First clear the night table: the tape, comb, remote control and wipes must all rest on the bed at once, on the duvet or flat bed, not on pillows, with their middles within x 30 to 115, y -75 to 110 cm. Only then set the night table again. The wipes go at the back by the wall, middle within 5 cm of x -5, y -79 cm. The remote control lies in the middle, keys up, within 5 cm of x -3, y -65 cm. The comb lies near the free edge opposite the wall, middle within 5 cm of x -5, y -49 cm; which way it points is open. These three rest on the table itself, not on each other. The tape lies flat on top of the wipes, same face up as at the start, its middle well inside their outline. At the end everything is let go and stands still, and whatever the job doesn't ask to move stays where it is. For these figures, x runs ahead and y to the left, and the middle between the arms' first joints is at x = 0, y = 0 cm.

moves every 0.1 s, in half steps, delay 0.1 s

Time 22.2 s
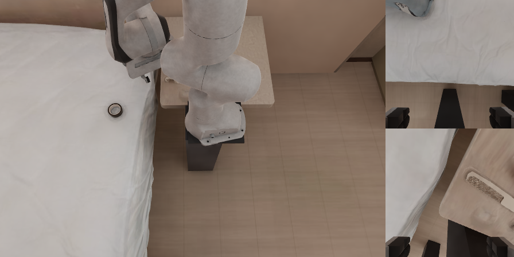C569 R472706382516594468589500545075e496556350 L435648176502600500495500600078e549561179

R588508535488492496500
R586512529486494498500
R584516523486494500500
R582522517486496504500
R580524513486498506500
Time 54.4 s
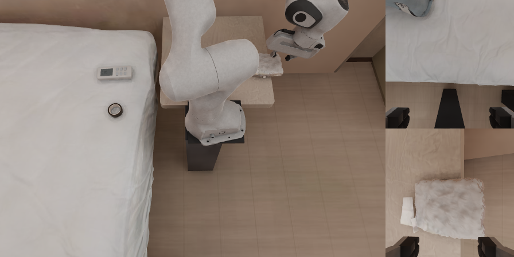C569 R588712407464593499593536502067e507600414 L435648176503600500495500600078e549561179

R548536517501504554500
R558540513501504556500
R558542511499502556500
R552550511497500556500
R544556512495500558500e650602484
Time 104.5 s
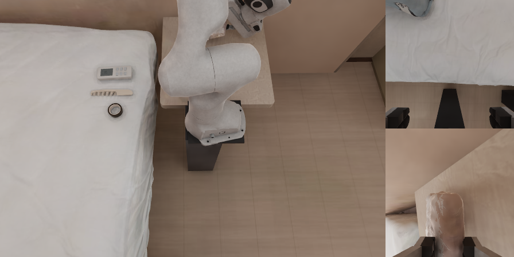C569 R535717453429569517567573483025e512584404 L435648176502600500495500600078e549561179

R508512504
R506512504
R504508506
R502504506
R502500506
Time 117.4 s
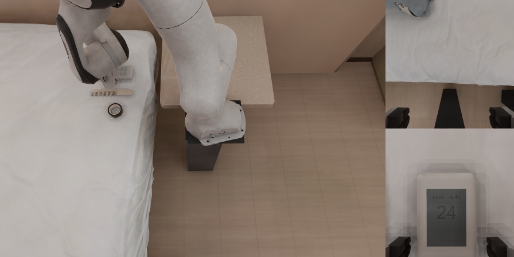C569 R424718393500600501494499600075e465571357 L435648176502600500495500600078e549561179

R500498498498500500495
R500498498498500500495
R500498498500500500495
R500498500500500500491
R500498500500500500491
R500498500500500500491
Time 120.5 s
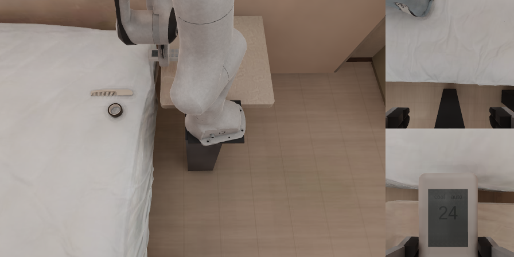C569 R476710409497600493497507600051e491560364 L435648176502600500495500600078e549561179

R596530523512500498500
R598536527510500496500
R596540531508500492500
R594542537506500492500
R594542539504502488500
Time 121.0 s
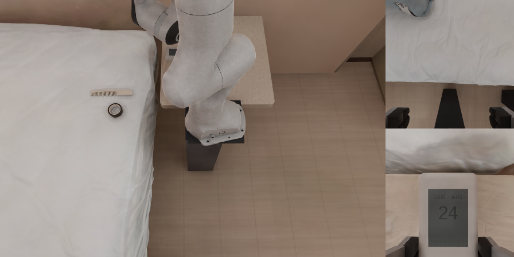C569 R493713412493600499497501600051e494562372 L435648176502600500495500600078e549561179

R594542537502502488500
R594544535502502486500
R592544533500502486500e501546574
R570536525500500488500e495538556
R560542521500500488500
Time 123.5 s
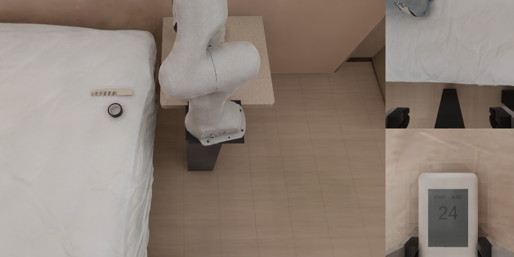C569 R518733422499600500499500600051e497581400 L435648176502600500495500600078e549561179

hold
hold
hold
hold
hold
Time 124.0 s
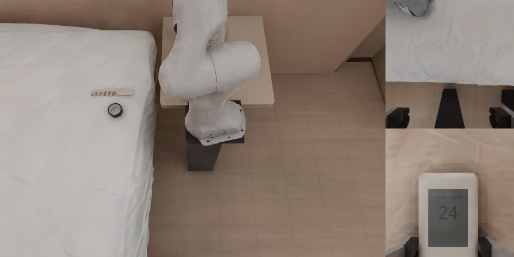C569 R519733422501600500498500600051e497582400 L435648176502600500495500600078e549561179

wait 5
R496470498500500500514
R492442496500500500514
R474424488500500502511
R454410473502502506500
R433414455502502508500
R417426443502500510500
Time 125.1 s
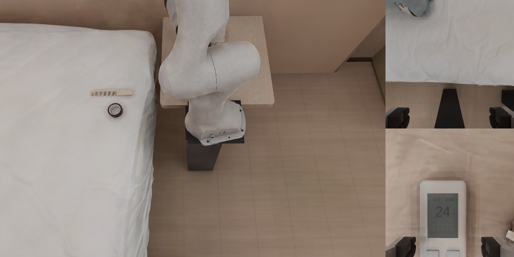C569 R517727423501600500499500600064e497577395 L435648176502600500495500600078e549561179

R407442437498498510500
R407454437496498512500
R409460439496500512500
R411462439494500512500
R413462439494500510500
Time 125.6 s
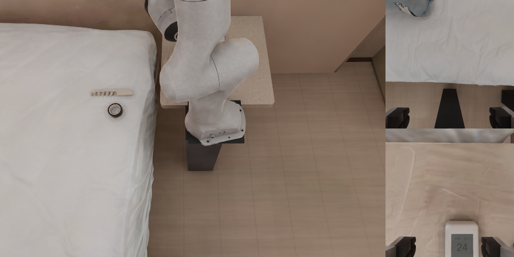C569 R501719416497600501498499600064e494568382 L435648176502600500495500600078e549561179

R415460439492500510500
R415458437492500508500
R415458437492500508500
R415458435492500506500
R417458433492500504500
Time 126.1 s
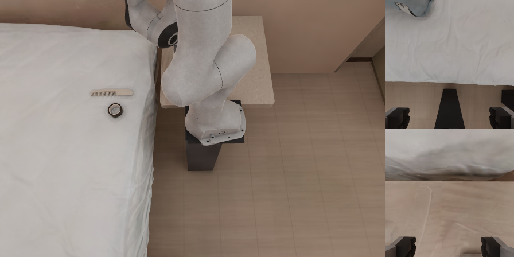C569 R485715409494600499498501600064e491563372 L435648176502600500495500600078e549561179

R419460431492500502500
R423462431492500500500
R427466429492500498500
R431470427492500496500
R435474425494500496500
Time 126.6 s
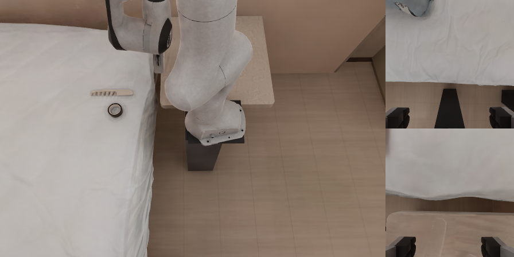C569 R468709402494600497497503600064e491560362 L435648176502600500495500600078e549561179

R437478423494502494500
R439478421496502494500
R441476421496502492500
R443476421498502492500
R445474423498502492500
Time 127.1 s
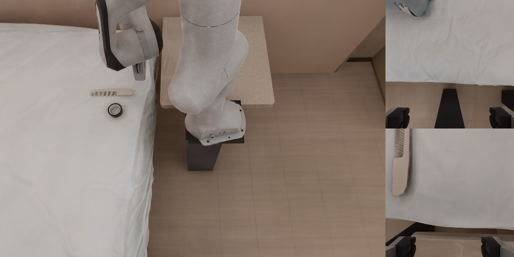C569 R453707392496600497497503600064e491558356 L435648176502600500495500600078e549561179

R445476425498502494500
R443478427500500494500
R461484446500500494500
R465486450500500494500
R469490454500502492500
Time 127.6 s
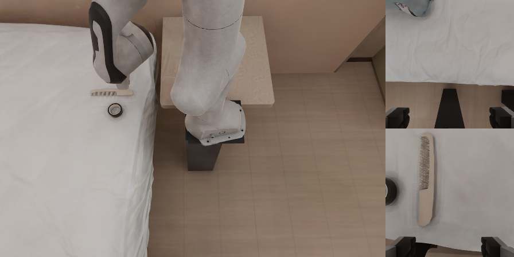C569 R441704382497600498497501600064e492557352 L435648176502600500495500600078e549561179

R471490456500502492500
R480494462500502492500
R484496466500502492500
R490500468500502492500
R490500470500502492500
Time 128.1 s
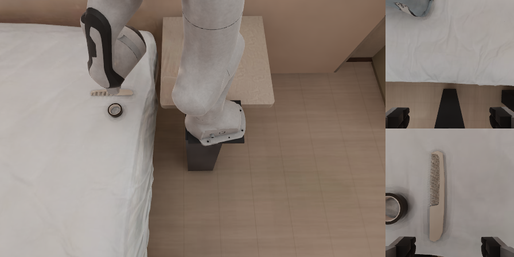C569 R434702378497600499497500600064e491557351 L435648176502600500495500600078e549561179

R492502470500500492500
R492504472500500492500
R494506474500500492500
R494508474500502492500
R496508474500502492500
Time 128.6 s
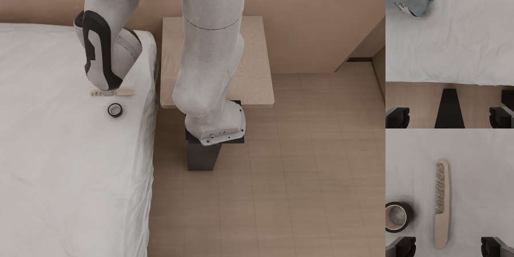C569 R430701375497600500497500600064e491557350 L435648176502600500495500600078e549561179

R500510478500502492500
R506512480498502490500
R508512484498502490500
R510512484498502490500
R510512484498502492500
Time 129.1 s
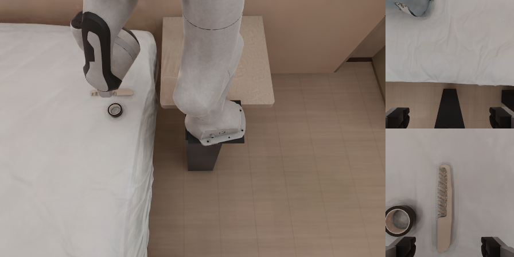C569 R429701374497600501497499600064e490557350 L435648176502600500495500600078e549561179

R510512484500502492500
R508512486500502492500
R506510492
R504506498
R502502504
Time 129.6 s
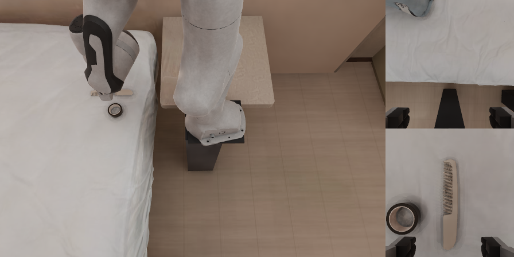C569 R430702371500600500497500600064e490558350 L435648176502600500495500600078e549561179

R500500506
R500498504
hold
hold
hold
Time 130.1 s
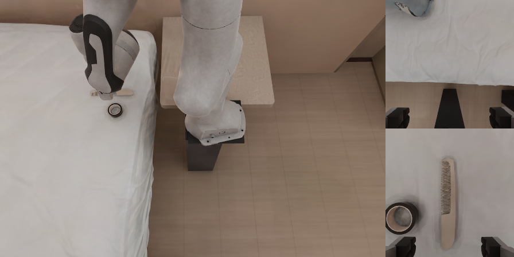C569 R430702372501600500498500600064e489558350 L435648176502600500495500600078e549561179

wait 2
R500526500500500500495
R498550500500498500495
R498554500500500502491
R496562500500500502494
R494562500500500502495
R492556502
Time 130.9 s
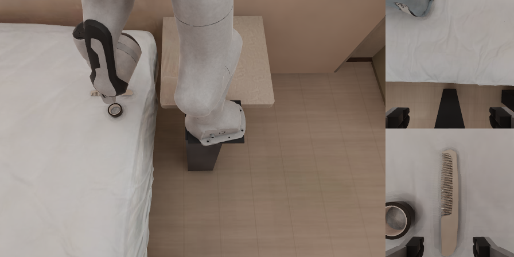C569 R431709372502600500497500600048e483561353 L435648176502600500495500600078e549561179

R490548502
R490540502
R492530502
R492524502
R494520502
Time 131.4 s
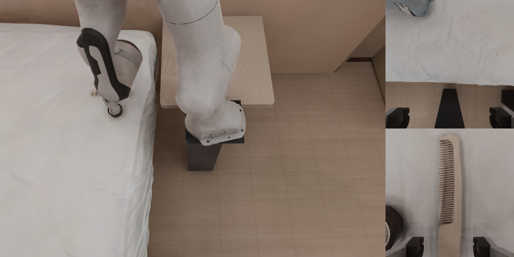C569 R431716372503600500497500600048e474565356 L435648176502600500495500600078e549561179

R494516502
R494514502
R494510502
R494508502
R494508502
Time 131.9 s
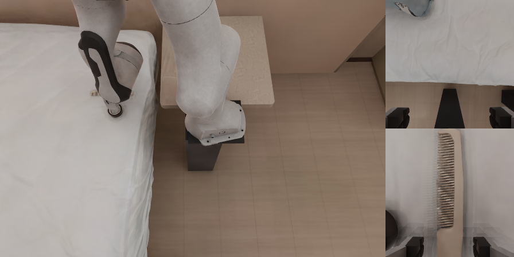C569 R431719372503600500497500600048e471567357 L435648176502600500495500600078e549561179

R494506502
R494506502
R494506502
R494506502
R494508502
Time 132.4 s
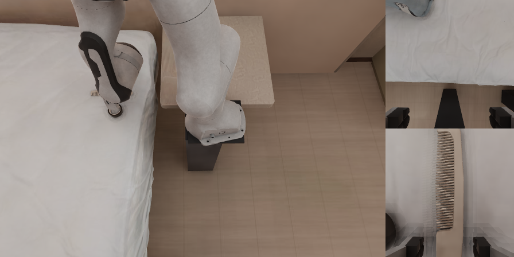C569 R431719372503600500497500600048e470568357 L435648176502600500495500600078e549561179

R494506502
R494506502
R494504502
R494502502
R496504500
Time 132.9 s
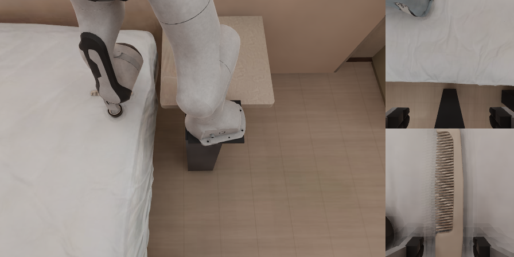C569 R430720372502600500497500600048e469568358 L435648176502600500495500600078e549561179

hold
hold
hold
R500500500500500502495
R500500500500500500495
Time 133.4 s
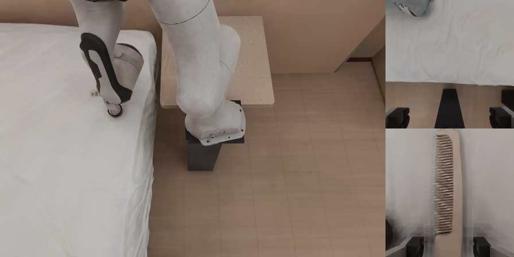C569 R430720372501600501497499600048e469568358 L435648176502600500495500600078e549561179

R502500500498500500495
R502500500498500500491
R502500500498500500495
R502500502498502500491
R506494506500502500491
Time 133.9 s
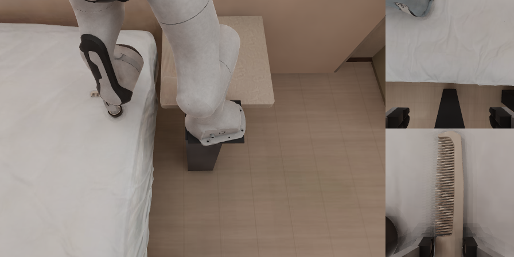C569 R429720371500600500496500600030e469568357 L435648176502600500495500600078e549561179

R506494506500502500491
R508468508500502500491
R510440508500502500495
R526420516500502498495
R544402524500502498495
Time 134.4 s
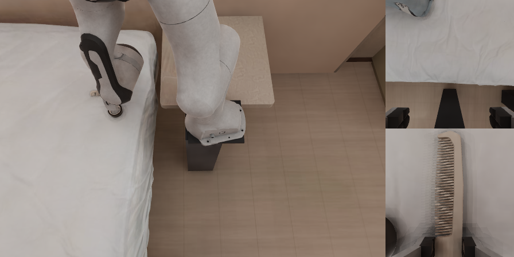C569 R429719372500600501496499600026e471568357 L435648176502600500495500600078e549561179

R568404537502502498506
R588414543504500498500
R599430549506498498500
R605442551506496496500
R603452553508498496500
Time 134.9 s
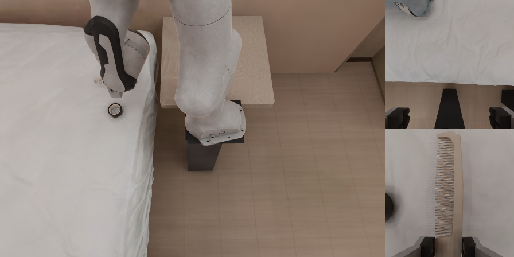C569 R437709380500600504498496600026e484560355 L435648176502600500495500600078e549561179

R599456553508498496500
R597466549508502496500
R597472545508502494500
R598486537508502494500
R596496531508502494500
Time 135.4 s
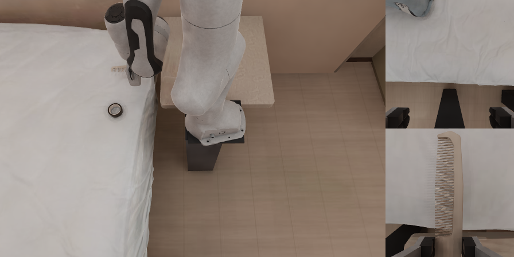C569 R453706391502600509496492600026e494558358 L435648176502600500495500600078e549561179

R596504525508504496500
R594512523506504496500
R594522523502504496500
R592530527498502494500
R590534529496502494500
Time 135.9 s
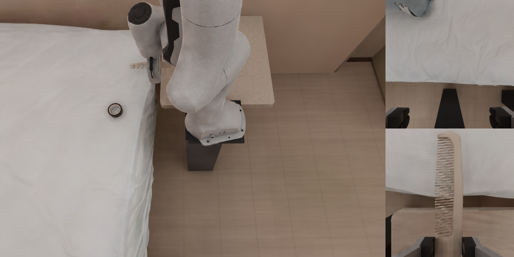C569 R470708395504599512497488599026e499558364 L435648176502600500495500600078e549561179

R590536531494502494500
R590536527492502496500
R592534525490502496500
R592530521490502498500
R594526517490502498500
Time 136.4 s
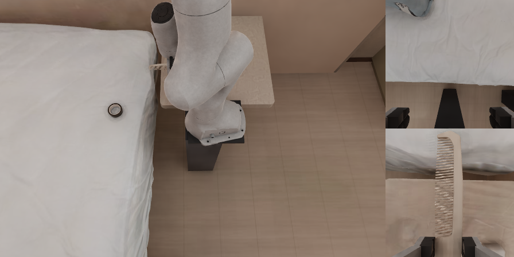C569 R487713398507599507497493600026e498562374 L435648176502600500495500600078e549561179

R594518511490502502500
R590514507492502502500
R586512501494502504500
R584512499496500506500
R580512495498498506500
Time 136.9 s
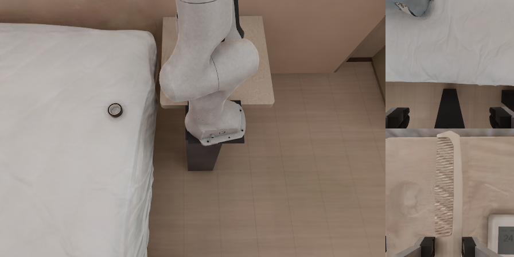C569 R505717397507600499499501600026e507566383 L435648176502600500495500600078e549561179

R580512493500500506500e598512513
R582516491
R582518491504500502500
R582524489508500502500
R584528489508500500500
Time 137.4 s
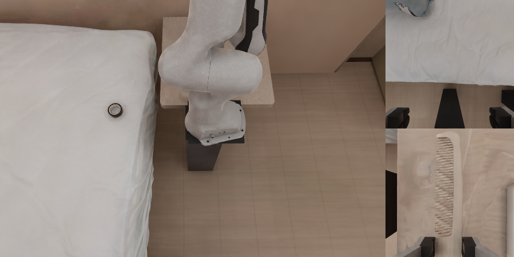C569 R519719391501600495498505600026e524569386 L435648176502600500495500600078e549561179

R564522497510502498500
R556530501510500496500
R546536507510498494500
R542540508510496494500
R536542512510498494500e574530489
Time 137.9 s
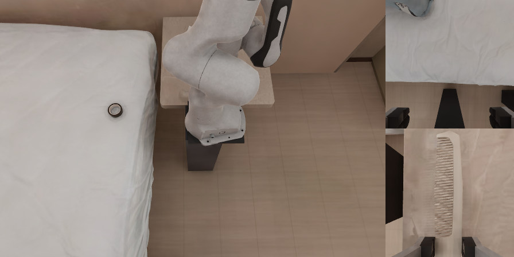C569 R529724386498600496499504600026e540572385 L435648176502600500495500600078e549561179

R530542516510500494500e572530489
R528538516508498494500
R524530516506498494500
R522526516506496492500
R518526516506496492500e538516486
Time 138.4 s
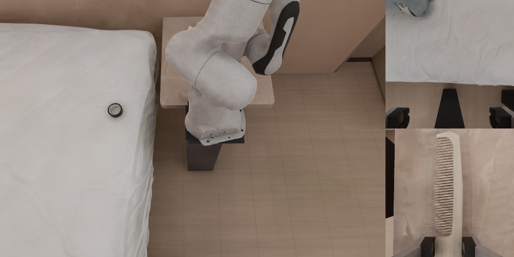C569 R532729386497600497500503600026e549577385 L435648176502600500495500600078e549561179

R516522516508496492500e538514482
R516520516506498492500
R520518514506500492500
R520516514506498490500e530508482
R518516514506498490500
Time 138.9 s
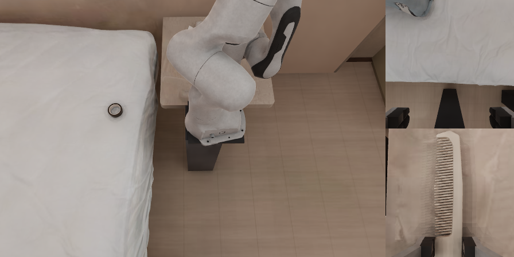C569 R532732386496600498499502600026e553580385 L435648176502600500495500600078e549561179

R516512512504498490500
R518508512504500490500
R518506512504500490500
R518506512504500490500
R518506512504500490500
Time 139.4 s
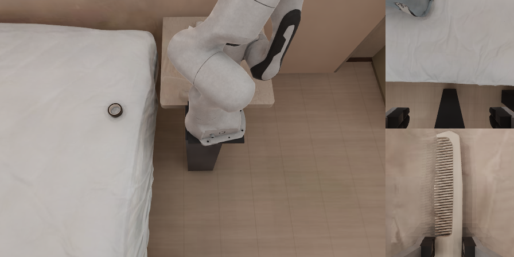C569 R532733386496600498499502600026e555581384 L435648176502600500495500600078e549561179

R516504510504498492500
R510500508504498494500
R506498504
R502496502
R500496500
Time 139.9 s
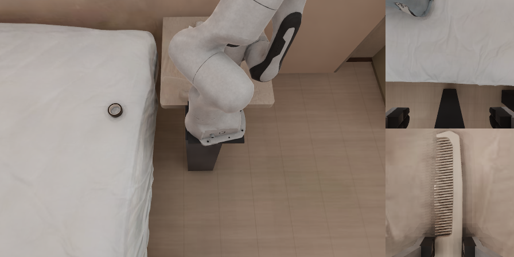C569 R534734388500600500499500600026e557582383 L435648176502600500495500600078e549561179

R498496500
R500496500
R500496500
R502496500
R502496502
R502496502
R502496502
R502496502
R500466502500500500540
R496438500500500500540
R478416504498502500539
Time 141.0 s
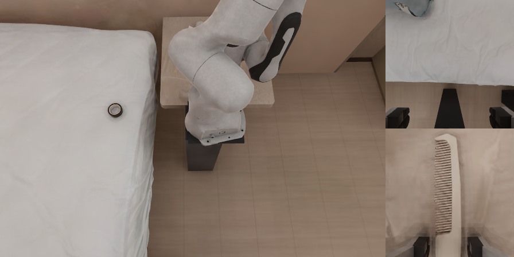C569 R533734388500600500499500600048e555580383 L435648176502600500495500600078e549561179

R464404508498504498517
R442418515496508496505
R422434521496510494500
R410454521496510494500
R406466521494510496500
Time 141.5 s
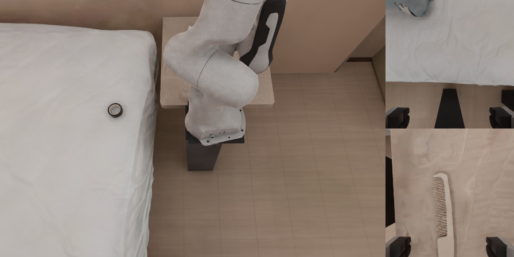C569 R525722390502600496505504600074e538570381 L435648176502600500495500600078e549561179

R406474517496510496500
R410476515496508496500
R408476511500510496500
R410474507502508494500
R412474499506510494500
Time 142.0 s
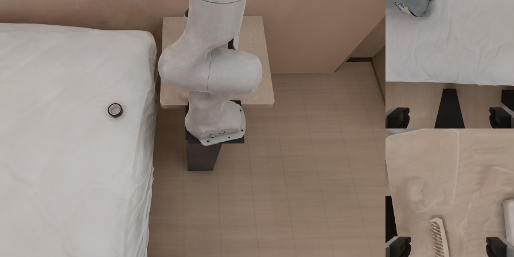C569 R506719394505600492513508599074e519565381 L435648176502600500495500600078e549561179

R410474497508508492500
R408476491512510494500
R406476489514512494500
R404476485516516496500
R404476483516516496500
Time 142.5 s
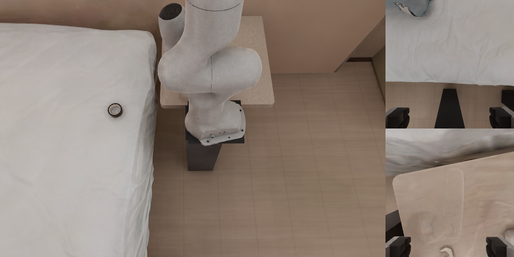C569 R490716391508600495517504598074e509562376 L435648176502600500495500600078e549561179

R406476477516516498500
R406476475518516500500
R408474471518516502500
R408472471516516504500
R408470473514516504500
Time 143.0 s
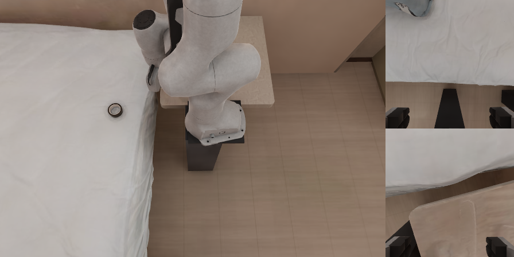C569 R473713386509600501526496597074e501560369 L435648176502600500495500600078e549561179

R408468471514518502500
R408466471512518502500
R408464469512518502500
R412462463510516504500
R416462459508516504500
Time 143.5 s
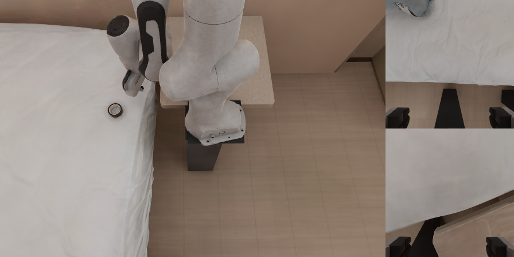C569 R456709379510599505537492592074e496558359 L435648176502600500495500600078e549561179

R423464449508516506500
R427466441506518506500
R429470435504518510500
R427472431504520510500
R443476453504514510500
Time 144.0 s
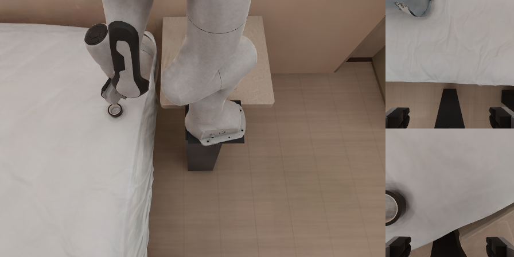C569 R445704368509600504548492587074e494556348 L435648176502600500495500600078e549561179

R442478457502516508500
R442480461500516510500
R440482459500518510500
R448484467500514508500
R452486469498512508500
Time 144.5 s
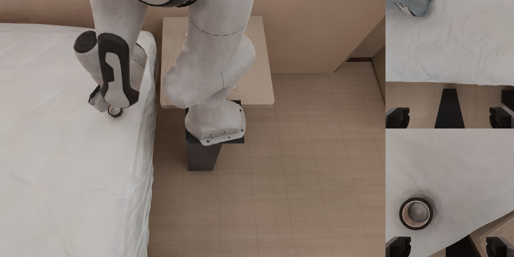C569 R438702359505600504555494583074e494556343 L435648176502600500495500600078e549561179

R454488471498512508500
R454488473498510508500
R454490473498510506500
R456490474496510506500
R458492474496510506500
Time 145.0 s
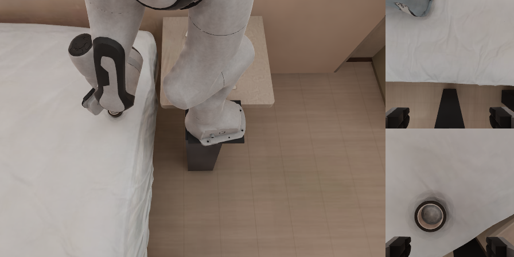C569 R435701356504600503559496581074e494556342 L435648176502600500495500600078e549561179

R458492474496508506500
R458494474496508506500
R462496476496508506500
R466496480496508506500
R468498482496506504500
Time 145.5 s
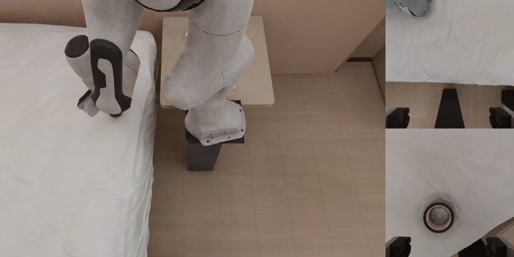C569 R433701354502600502561497579074e494556341 L435648176502600500495500600078e549561179

R470498484496506504500
R470498486496504504500
R470498486496504504500
R474500486496504504500
R482502488496502502500
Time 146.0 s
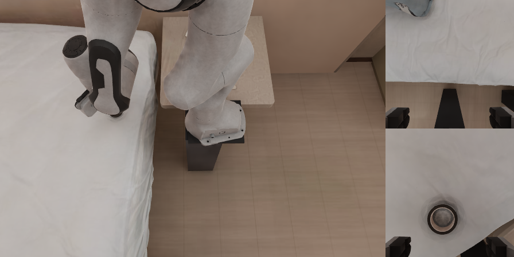C569 R431700353501600502562498578074e494556341 L435648176502600500495500600078e549561179

R490504492
R496504496
hold
hold
R502500504
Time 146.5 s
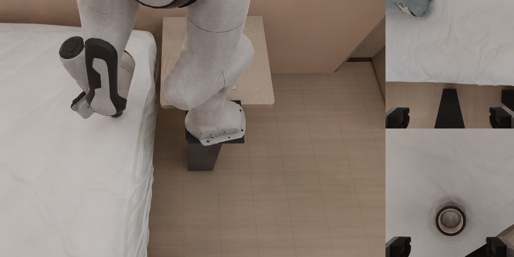C569 R429700351501600500563500578074e492556343 L435648176502600500495500600078e549561179

R502498506
R502498506
R502498506
R502498506
R502498506
R502498506
R502520506
R502542504
R502556502
R504568494492502500500e423538595
R500568488490502498500
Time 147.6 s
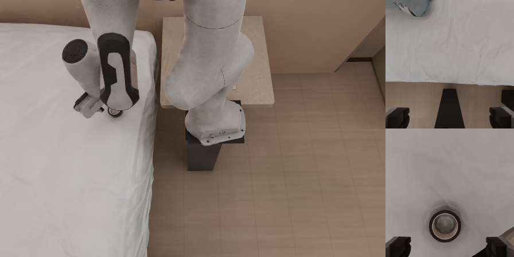C569 R430703353500600504563497578074e489558348 L435648176502600500495500600078e549561179

R494560486492500498500
R488548486
R486538488
R488530490
R490526492
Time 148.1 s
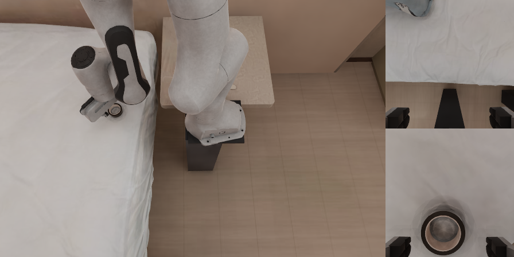C569 R430712353501600500564500577074e479563357 L435648176503600500495500600078e549561179

R490524494
R490522494
R490522494
R492520492
R492518492
